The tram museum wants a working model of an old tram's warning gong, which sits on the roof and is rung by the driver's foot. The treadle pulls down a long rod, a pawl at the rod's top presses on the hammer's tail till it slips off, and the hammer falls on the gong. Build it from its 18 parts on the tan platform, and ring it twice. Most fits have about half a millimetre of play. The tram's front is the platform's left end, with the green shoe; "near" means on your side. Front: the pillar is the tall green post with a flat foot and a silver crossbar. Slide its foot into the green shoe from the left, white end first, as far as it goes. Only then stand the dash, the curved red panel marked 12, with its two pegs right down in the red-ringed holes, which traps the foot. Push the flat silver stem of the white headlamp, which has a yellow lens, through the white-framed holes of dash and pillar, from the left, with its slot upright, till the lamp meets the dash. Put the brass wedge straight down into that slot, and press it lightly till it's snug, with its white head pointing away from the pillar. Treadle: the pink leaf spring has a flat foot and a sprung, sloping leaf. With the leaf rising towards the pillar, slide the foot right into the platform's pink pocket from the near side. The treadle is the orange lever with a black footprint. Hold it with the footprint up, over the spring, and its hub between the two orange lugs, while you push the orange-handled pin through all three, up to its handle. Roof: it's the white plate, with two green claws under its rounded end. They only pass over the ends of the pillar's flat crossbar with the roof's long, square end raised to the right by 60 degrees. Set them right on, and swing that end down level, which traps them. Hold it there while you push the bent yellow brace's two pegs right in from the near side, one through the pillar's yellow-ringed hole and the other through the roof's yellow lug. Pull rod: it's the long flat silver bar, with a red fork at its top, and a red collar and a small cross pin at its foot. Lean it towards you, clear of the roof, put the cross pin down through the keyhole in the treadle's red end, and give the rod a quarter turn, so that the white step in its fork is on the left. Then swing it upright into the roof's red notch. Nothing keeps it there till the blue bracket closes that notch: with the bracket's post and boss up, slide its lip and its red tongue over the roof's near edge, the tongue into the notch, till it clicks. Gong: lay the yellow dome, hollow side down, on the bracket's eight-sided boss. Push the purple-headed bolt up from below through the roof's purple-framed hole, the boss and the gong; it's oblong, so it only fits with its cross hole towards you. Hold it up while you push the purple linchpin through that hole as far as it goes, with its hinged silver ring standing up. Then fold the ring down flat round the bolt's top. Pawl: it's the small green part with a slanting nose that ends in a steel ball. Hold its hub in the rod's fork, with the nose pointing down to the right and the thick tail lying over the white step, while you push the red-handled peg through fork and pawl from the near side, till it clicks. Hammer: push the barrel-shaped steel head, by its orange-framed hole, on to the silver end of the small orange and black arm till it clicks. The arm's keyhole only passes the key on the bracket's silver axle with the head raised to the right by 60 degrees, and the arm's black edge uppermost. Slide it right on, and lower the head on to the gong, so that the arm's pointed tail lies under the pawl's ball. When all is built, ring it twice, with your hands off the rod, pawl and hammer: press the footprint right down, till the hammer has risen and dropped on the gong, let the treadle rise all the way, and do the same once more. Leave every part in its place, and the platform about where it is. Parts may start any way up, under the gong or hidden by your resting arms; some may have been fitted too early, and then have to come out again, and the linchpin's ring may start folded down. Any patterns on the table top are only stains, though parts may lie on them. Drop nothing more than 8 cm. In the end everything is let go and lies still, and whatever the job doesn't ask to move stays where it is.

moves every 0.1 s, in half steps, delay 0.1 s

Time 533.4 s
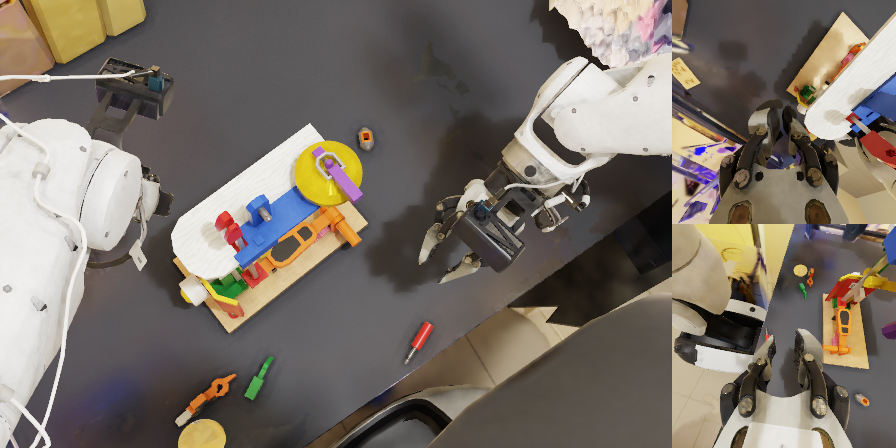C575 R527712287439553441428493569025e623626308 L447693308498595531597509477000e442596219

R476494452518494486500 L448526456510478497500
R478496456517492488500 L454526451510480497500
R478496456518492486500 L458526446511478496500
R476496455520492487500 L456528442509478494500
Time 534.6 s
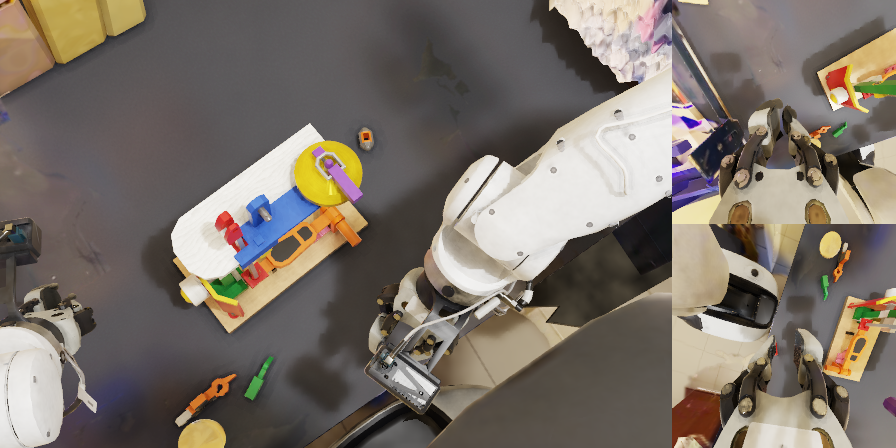C575 R516712265466586461419495559025e594608311 L422707279487587548597502523000e425601189

R478504473516492489500 L495510484
R464512468520492483500
R449524472519490484500
R441536489518492486500
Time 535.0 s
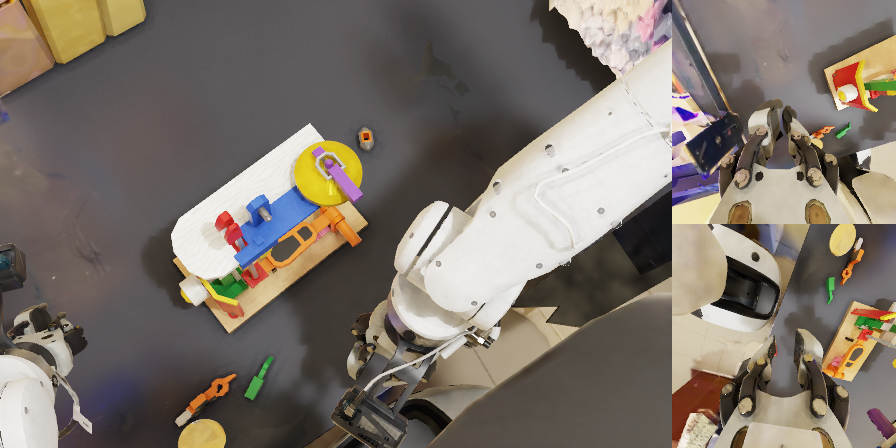C575 R510715260477593471416496554025e578605308 L422708277487586549597501525000e424603185

R458528496512496491500
R459530502506496495500
R450538513508498493500
R444544515509498492500
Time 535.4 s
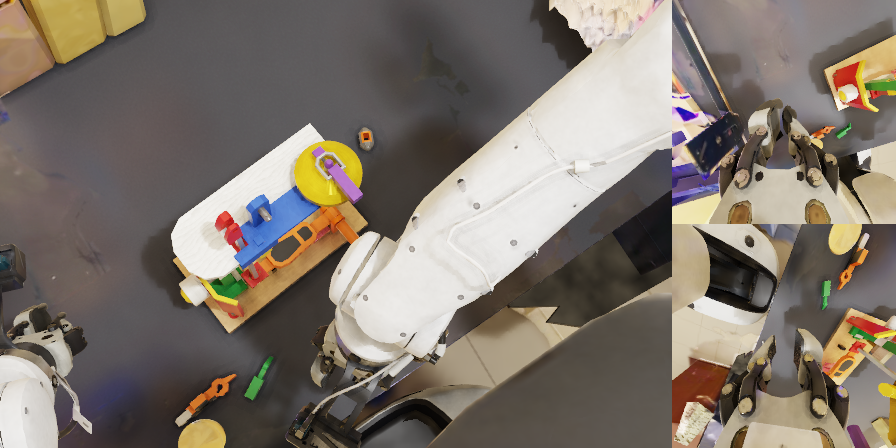C575 R500722262483596477414497552025e562608305 L422708277487586549597501525000e424603185

R443544512509496492500
R442546514508496493500
R448542513508498493500
R467528510505500496500
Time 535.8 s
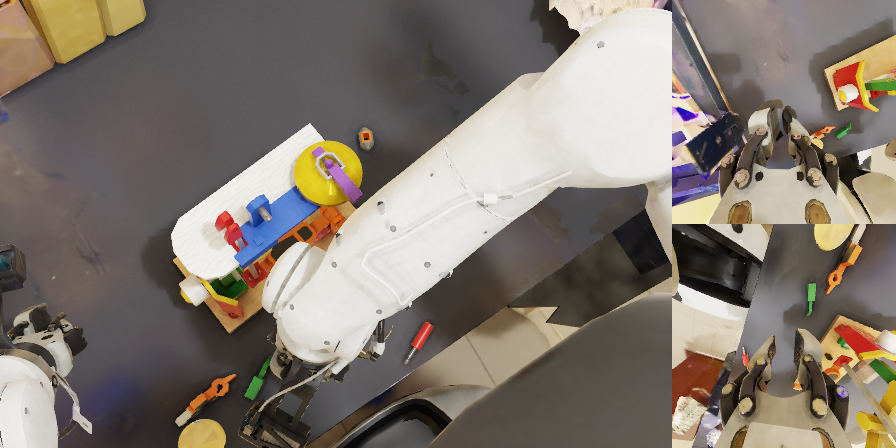C575 R489730265489598483413499549025e550614300 L422708277487586549597501525000e424603185

R474522505504498498500
R474524508505498496500
R475522506504498495500
R479518504
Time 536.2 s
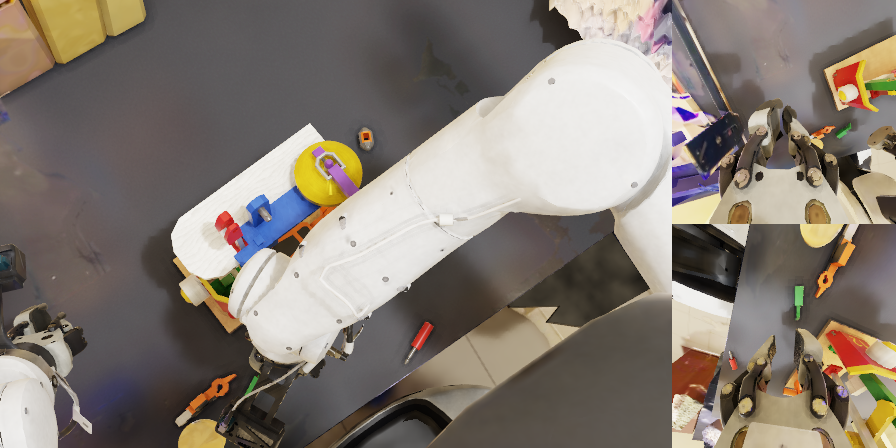C575 R484735266492599485412500548025e544618297 L422708277487586549597501525000e424603185

R484514505504500498500
R488512503
R489510502
R490510503501500498500
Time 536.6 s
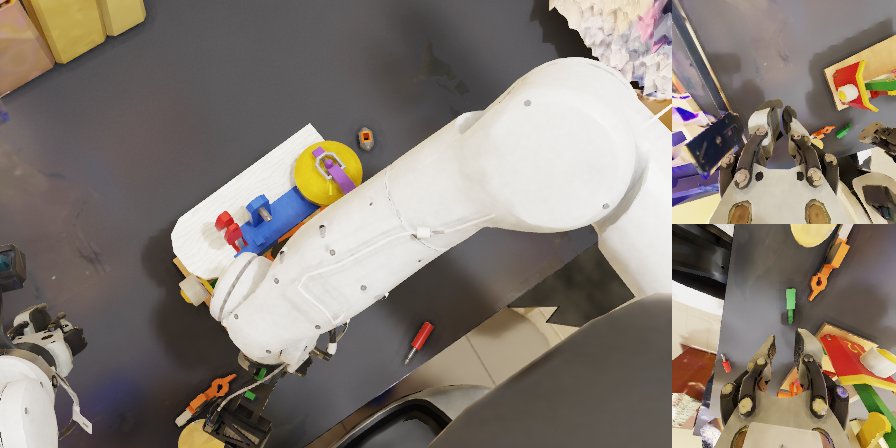C575 R481737267493599487412500548025e541621295 L422708277487586549597501525000e424603185

R489510502
R489510502502498497500e496526502
R493508502e501524506
R495502496
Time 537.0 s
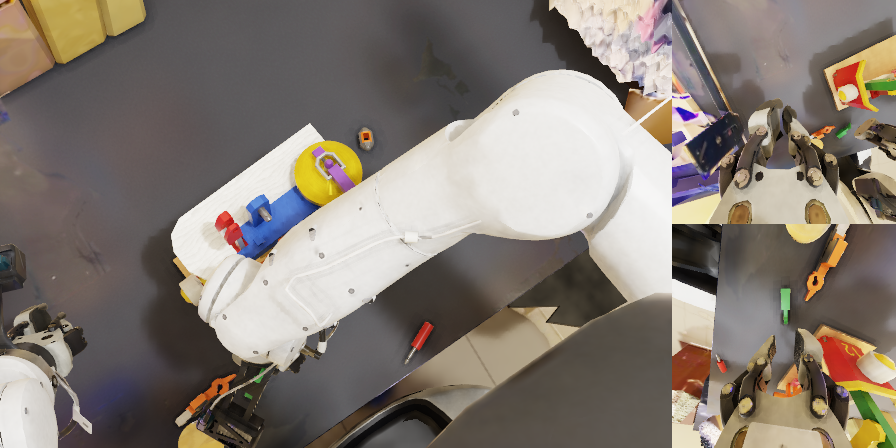C575 R479739268494599489412500547025e540624295 L422708277487586549597501525000e424603185

hold
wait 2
R500506500500500500493
R498512499500500500493
R500516497
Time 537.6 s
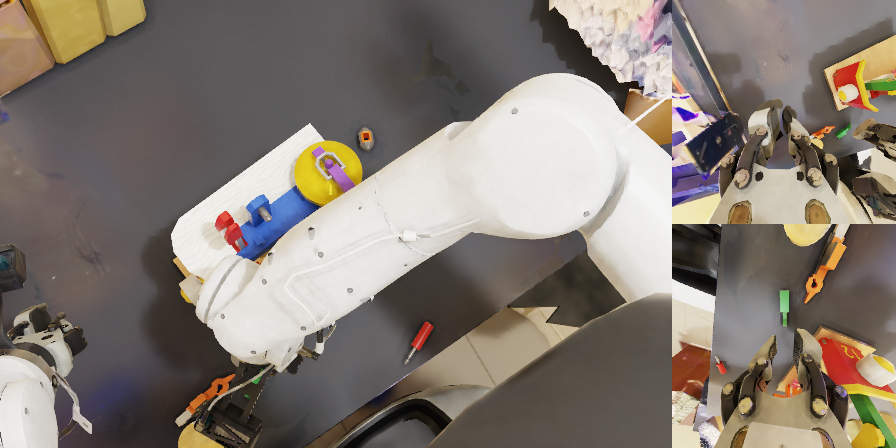C575 R479739268494599488412500548019e540626295 L422708277487586549597501525000e424603185

R500510497
R500510497
R497512498e504522508
R500516497e504526508
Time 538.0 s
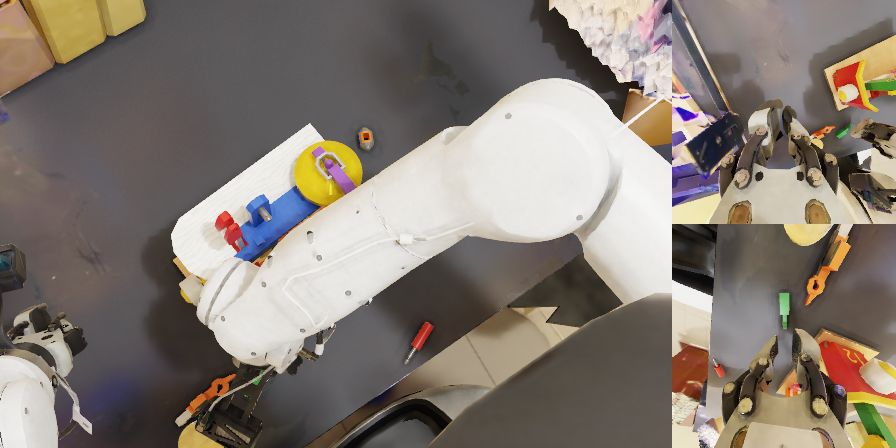C575 R479742268494599489412500547019e540628295 L422708277487586549597501525000e424603185

R499510494
R500510497
R498512499
R498516496
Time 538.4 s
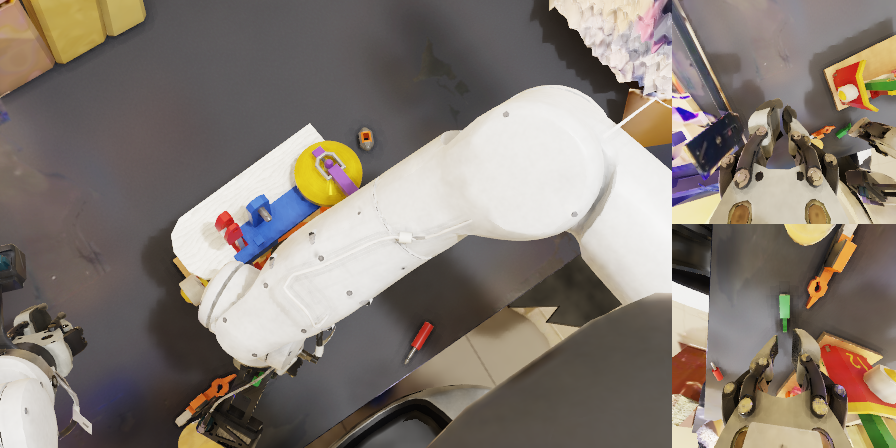C575 R479744267494599488412501548019e540631296 L422708277487586549597501525000e424603185

R497512498
R498510499e504518505
R498512499e505522506
R499516494
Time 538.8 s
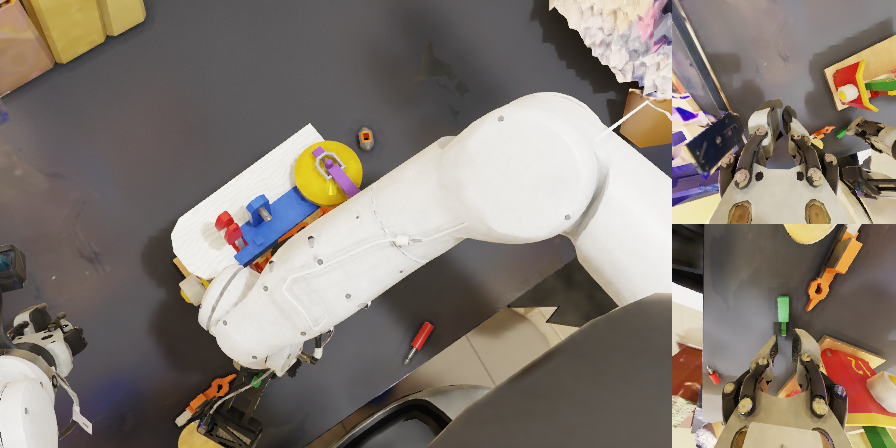C575 R479746267494599489412500547019e540634296 L422708277487586549597501525000e424603185

R500510497
R500510497
R500512497
R501516496
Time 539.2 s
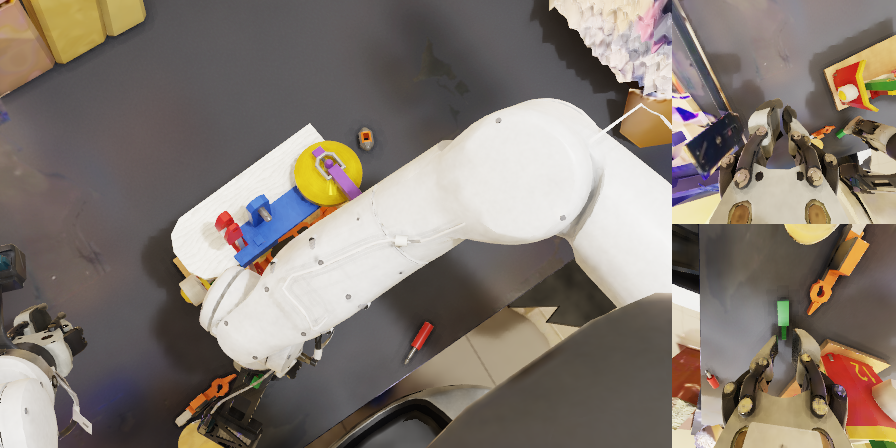C575 R479748267494599488412501548019e540636296 L422708277487586549597501525000e424603185

R500510497
R498506499
Re505510504
Re505510504
